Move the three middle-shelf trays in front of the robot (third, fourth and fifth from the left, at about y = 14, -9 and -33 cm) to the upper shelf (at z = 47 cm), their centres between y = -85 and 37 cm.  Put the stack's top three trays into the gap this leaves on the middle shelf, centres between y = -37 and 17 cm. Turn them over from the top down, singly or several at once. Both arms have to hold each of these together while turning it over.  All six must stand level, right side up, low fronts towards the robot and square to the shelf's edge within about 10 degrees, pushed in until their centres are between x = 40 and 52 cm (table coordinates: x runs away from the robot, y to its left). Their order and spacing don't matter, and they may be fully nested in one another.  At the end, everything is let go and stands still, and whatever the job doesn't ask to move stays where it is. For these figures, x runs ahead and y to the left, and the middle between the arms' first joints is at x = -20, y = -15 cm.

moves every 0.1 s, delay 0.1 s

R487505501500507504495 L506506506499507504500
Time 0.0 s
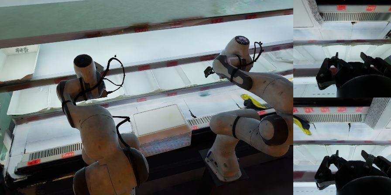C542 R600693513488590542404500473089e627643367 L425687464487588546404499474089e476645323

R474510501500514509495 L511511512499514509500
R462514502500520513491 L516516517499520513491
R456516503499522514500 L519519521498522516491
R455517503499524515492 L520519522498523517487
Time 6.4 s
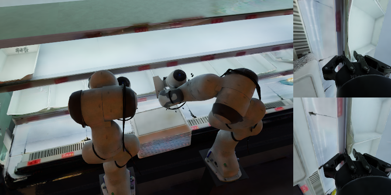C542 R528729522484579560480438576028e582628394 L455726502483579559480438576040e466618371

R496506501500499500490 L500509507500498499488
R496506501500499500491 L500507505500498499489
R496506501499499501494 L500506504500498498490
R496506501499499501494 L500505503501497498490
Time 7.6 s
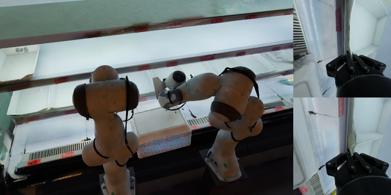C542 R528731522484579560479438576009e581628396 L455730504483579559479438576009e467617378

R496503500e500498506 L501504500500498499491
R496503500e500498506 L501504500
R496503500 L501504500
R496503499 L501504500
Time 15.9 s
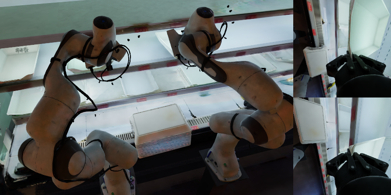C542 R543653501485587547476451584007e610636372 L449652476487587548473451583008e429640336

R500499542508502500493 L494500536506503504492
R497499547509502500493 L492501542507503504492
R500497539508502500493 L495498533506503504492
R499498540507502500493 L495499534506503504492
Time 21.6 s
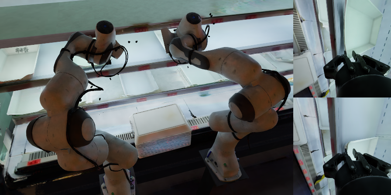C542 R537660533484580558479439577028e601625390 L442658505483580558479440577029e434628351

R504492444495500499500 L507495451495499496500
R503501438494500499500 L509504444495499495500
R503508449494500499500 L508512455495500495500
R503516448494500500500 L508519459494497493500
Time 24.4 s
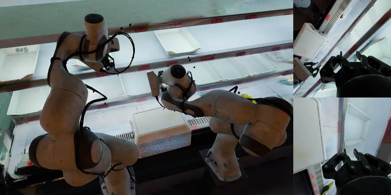C542 R519701499482575564475433570036e604641368 L443657475493593536417474550060e441634337

R483550529491502501500 L506519492489483486509
R482545528491502502500 L507518492489484487508
R483537522492502502500 L507517493490486488500
R488527512492501502500 L508518492489484486500
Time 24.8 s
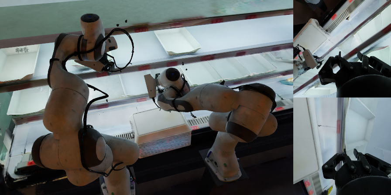C542 R514713510482575564475434571036e592634379 L443659473497595532408485537068e444633337

R492520503493501501500 L507519490488480484500
R496515497494501500500 L507520488487477482508
R498513495495501499500 L506520488487476481508
R500513495495501499500 L505520488487476480512
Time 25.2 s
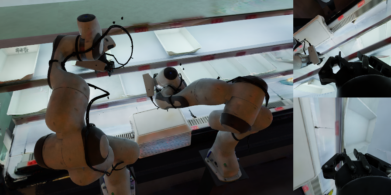C542 R512715513481576562477435572036e588631385 L443661470503596528402497522072e446632337

R501513496495501499500 L505519488487476480500
R502512497495502499500 L506517491489482484500
R502512497495502499500 L507516492490483485500
R502513497495502499500 L508516491490483484500
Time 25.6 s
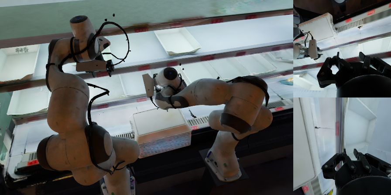C542 R511715512481576562476435572036e588631385 L443663468510596524401510502081e449632337

R502513497495502499500 L508517491490484484500
R502513497495502499500 L507518490489484484508
R502513497495502499500 L508520489489483483508
R502513497495502499500 L509520490489484484507
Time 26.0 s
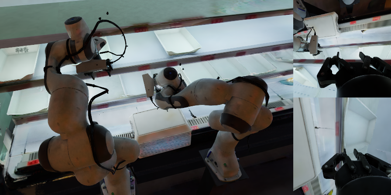C542 R511715512481576562477435572036e588631385 L442663466517596523403520488085e450632337

R502512497495501499500 L509518492490488487500
R501509497496501500500 L510516494492492490500
R500505498497501500500 L511515495493495491500
R500504498 L511514496493497492500
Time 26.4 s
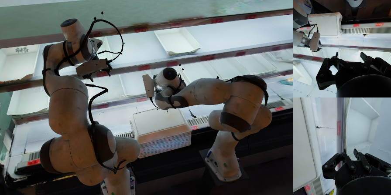C542 R512718512482578560477437574036e587631386 L442665465520595523406525478088e451632337

R500502498 L511514496493497492500
R500502498 L510514496493497493500
R499502499 L510514496493497493500
R500502499 L510514496493498493500
R500502499 L510514496493498493500
R500502498 L510514496493498493500
R500502498 L510514496493498493500
R500502498 L510514496493498493500
R500502498 L508512497494498494500
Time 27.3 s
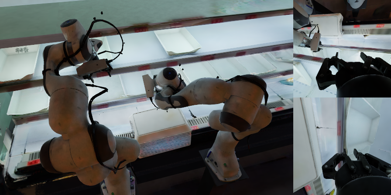C542 R512718512482578560477437574036e587631386 L443666464522595521407527477088e451632337

R500502498 L506508499496498496500
R499501499 L504503500498499497500
R499501499 L504500499
L503499499
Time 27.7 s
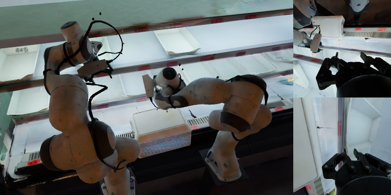C542 R512718512482578559477438575036e587630386 L444668464525595518408529474088e451631338

L503498498
L503498498
L503498499
L503498499
L503498499
L502498499
L502498499
L502498499
R497509505 L502498499
R495517510 L502498499
R495517511 L502498499
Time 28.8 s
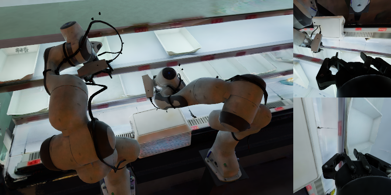C542 R512720512483579559477439576036e586630387 L444669464526595517408530474088e451631339

R494517513 L502498499
R493515512 L502498499
R493514511 L501498499
R493512509 L500498499
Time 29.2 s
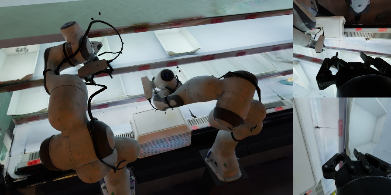C542 R511725515484580558478439576036e582630392 L445669464527595517408530474088e451631339

R495508507501500501500
R496506505502500501492
R497506505502499500492
R498504504502498500492
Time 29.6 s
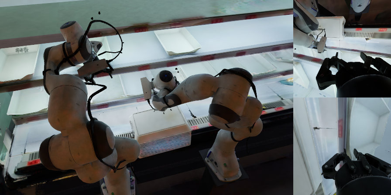C542 R509729517484580558479440577032e579629395 L445668464527595517408531474088e450631339

R499504503502498500490
R498503503502498500490
R498504502502498500484
R498504502502499500493
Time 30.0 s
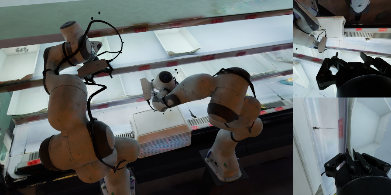C542 R509730517484580558479440577019e577630396 L445668464527595517408531474088e450631339

R499503502502499500491
R500503500
R500503500501498500492
R500503499501498500495
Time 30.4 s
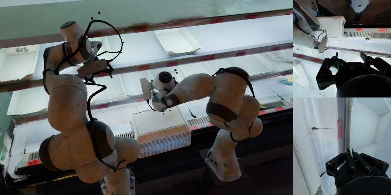C542 R509730518483579559479439576009e576630397 L445668464527595517408531474088e450631339

R500503498501498500491
R501503498501499500491
R501503498501499500492
R501503498
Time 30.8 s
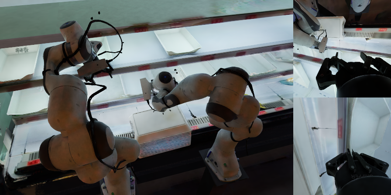C542 R509730518483579559479439576008e576630397 L445668464527595517408531474088e450631338

R501503498
R501503498
R501503498
R501503498
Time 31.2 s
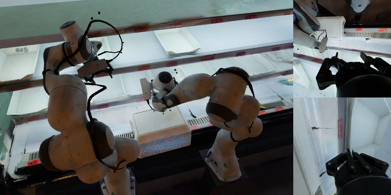C542 R509730518483579559479439576008e576630397 L445668464527595517408531474088e450631338

R501503498
R501503498
R501499498 L502509499496494497500
R501495498 L504516499492488493500
R501489498 L506522499489482489500
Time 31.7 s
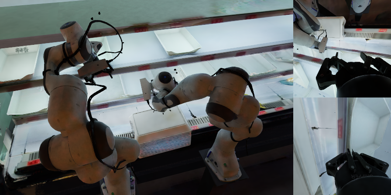C542 R508730518484579559478439576008e577630397 L445669464527595517409531471088e450631338

R501483498 L506526500487480487500
R501476497 L504527502486479486500
R500469498 L503528503486478486500
R500464496503498501492 L502528505485478487500
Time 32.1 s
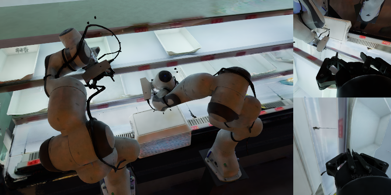C542 R509729517484581557479441578008e578629397 L448675462537592512421538452088e451631339

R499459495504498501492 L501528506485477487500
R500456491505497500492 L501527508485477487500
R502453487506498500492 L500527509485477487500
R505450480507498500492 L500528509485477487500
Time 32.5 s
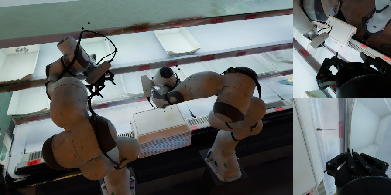C542 R510725514483583554479444580008e584628394 L451683460547588508439539431088e453629341

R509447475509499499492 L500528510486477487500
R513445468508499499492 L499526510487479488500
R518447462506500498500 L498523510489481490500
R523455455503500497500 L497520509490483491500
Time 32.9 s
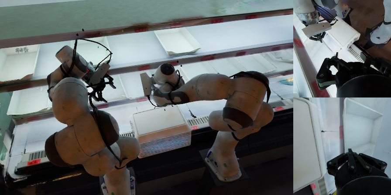C542 R509716507482583553478444580000e591629387 L453690460557582506459535416088e454627343

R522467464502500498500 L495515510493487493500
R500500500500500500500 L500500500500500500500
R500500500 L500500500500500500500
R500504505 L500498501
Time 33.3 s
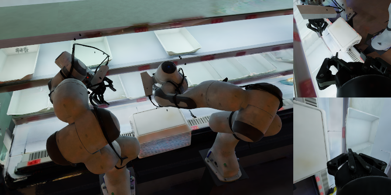C542 R511710499484583553477444580000e597633378 L455694460561579506468532411088e455627345

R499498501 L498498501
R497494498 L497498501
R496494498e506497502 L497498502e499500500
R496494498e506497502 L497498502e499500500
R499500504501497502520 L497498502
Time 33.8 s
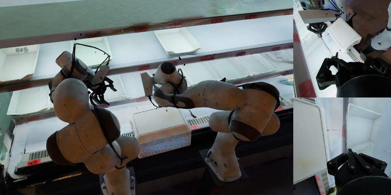C542 R511711500485583553477445580000e596633378 L455694460561579506467531411088e455627345

R502505508503496502520 L497498502
R505509512504495502519 L496498502
R506509510503495501505 L496498502
R507509509503495500520 L497498502
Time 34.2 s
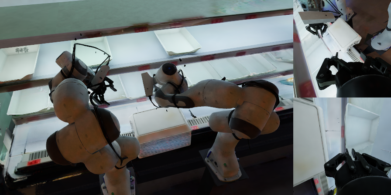C542 R511712503482582554478443579020e595632380 L455694460561579506467532411088e455627345

R505507508503495500520 L497498502
R505505508504495500519 L498498502
R506505508504495500505 L498499502
R506505508504495499500 L498499502
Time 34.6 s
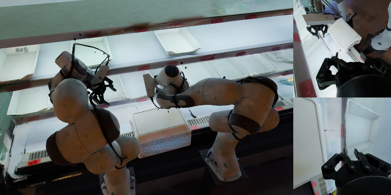C542 R512715505480581555478441578040e595630383 L455693460561579506468532411088e455627344

R506505509504495499500 L498499501
R506505509504495499500
R505503507503496499500
R504501505502496498500
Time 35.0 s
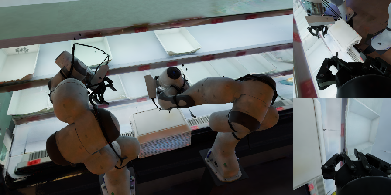C542 R513717506478580556477440576040e595629385 L455693460561579506468532411088e455627344

R503499503502497498500
R503497503502497498500
R503496503503497498500
R503496503503497498500
R503496503503497498500
R503496503503497498500
R503496503503497498500
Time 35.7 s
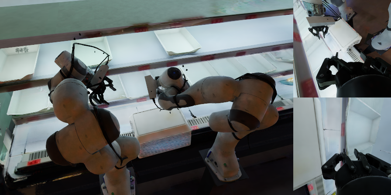C542 R513718507478580556476440576040e595628386 L454693460561579507468532411088e455627344

R503497503502498499500
R504498502
R504498502
R503498501
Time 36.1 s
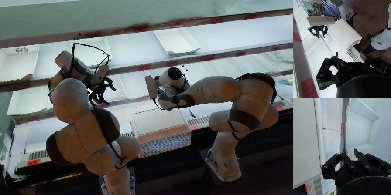C542 R513718507477579557474439575040e595628386 L454693460561579507468532411088e455627344

R503498501
R503498501
R503498501
R503498501
R503498501
R502498500
hold
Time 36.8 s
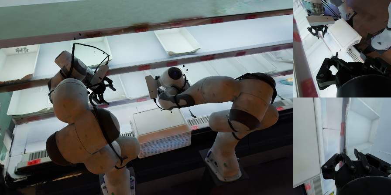C542 R514717508477579557474439575040e595628386 L454693460561579507468532411088e455627344

hold
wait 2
R497509504
R494517509
R494519509
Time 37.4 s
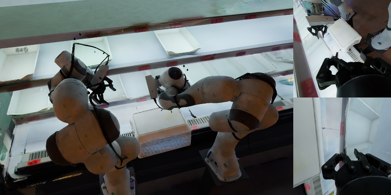C542 R514718508477579558474438574040e594628387 L454693460561579507468532411088e455627344

R492523511499502500500
R491523511498502501500
R489521511498502502500
R487518509497502502500
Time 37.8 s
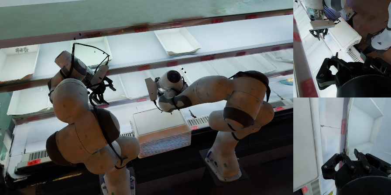C542 R514723511479578559472437573040e590628389 L454693460561579507468532411088e455627344

R486513507497502503500
R486510505497502503488
R486509504497502504488
R487508503497501503489
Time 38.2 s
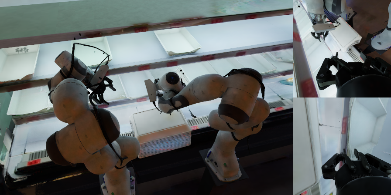C542 R514727513480578559472437573034e586628393 L454693460561579507468532411088e455627344

R488508502497501503490
R488507502497501503490
R488507502497501504485
R488507502497502504494
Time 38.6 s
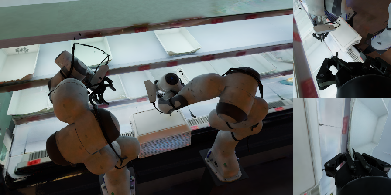C542 R514728513480578559472438573018e585627394 L454693460561579507468532411088e455627344

R488506501497502504491
R488505501497502503500
R489504500497501503492
R489506499497501503495
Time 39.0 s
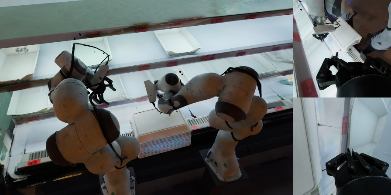C542 R513729514480578559472437573009e584627395 L454693460561579507468532411088e455627344

R490505499497501503492
R490505499497501503492
R490505499497501503492
R490505499497501503492
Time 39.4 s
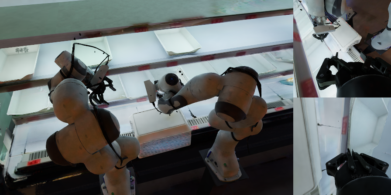C542 R513729514480578560472437573008e584627395 L454693460561579507468532411088e455627344

R490505499497501503492
R490505499497501503492
R490505498497501503492
R491505498497501503492
R494505497497501502492
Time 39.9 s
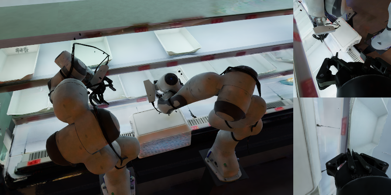C542 R512729515479578559473437573008e583627396 L454693460561579507468532411088e455627344

R496505496497501501492
R497505496
R497505496
R497505496
R497502496
R498499496
R498496496
R498492496
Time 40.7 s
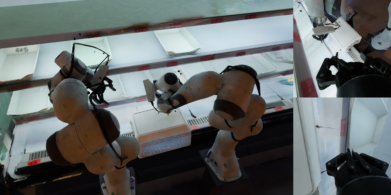C542 R511729515479578559474437573008e583627397 L454693460561579507468532411088e455627344

R498488496
R498484496
R498480496
R498476497
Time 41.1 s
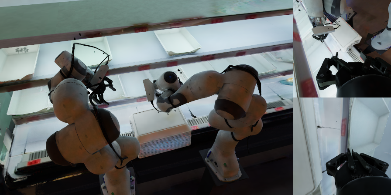C542 R512729514480580557474440576008e584626397 L454693460561579507468532411088e455627344

R497473498
R497470499503499501493
R497468500503499501493
R497467500504499501493
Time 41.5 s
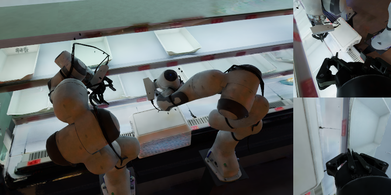C542 R512727513480581555475442577007e587626397 L454693460561579507468532411088e455627344

R497468501505499501493
R497470502505499501493
R497471503506499501493
R497472503506499501493
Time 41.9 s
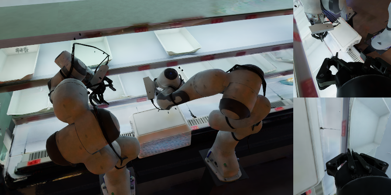C542 R512726512480582554475443578007e588625396 L454693460561579507468532411088e455627344

R497472503506499501493
R497472503506499501493
R497472503506499501493
R497472504506499501493
R498469503506499501493 L501508501496494496500
R498468502506499501493 L502515502493488493500
R500467500505500500493 L503521504490482489500
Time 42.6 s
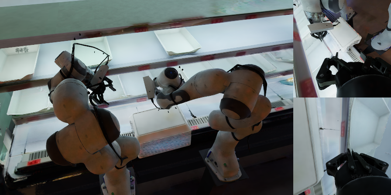C542 R511725512479582554475442578007e589625396 L454693460561579507468531410088e455627344

R501464499505500500493 L505524506489479486500
R503461495506500500493 L505526508488478484500
R504457492507500500493 L504526509487478484500
R507455486507501500493 L504526509486479484500
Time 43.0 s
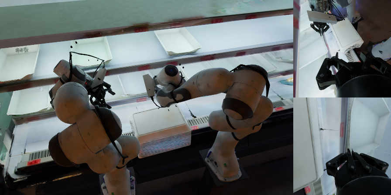C542 R511721512478582553474443578007e591625395 L455700459567574511491523403088e456626345

R508453480507501500493 L504525509486479484500
R511451472507501501493 L504523509485480485500
R513449466507501501493 L504522508484481485500
R517450460505501501493 L504519507485483486500
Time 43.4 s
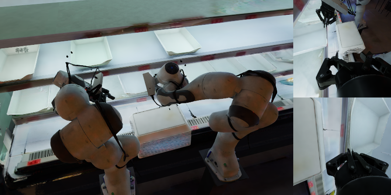C542 R512714506479583553473444578007e596628387 L457707460573566515512508401088e457625348

R520452456502501500493 L503517506486485487500
R521456458501501501493 L502515506487487488500
R521458458500501501493 L503514505487488488500
R519459458499501501493 L504513504486488488500
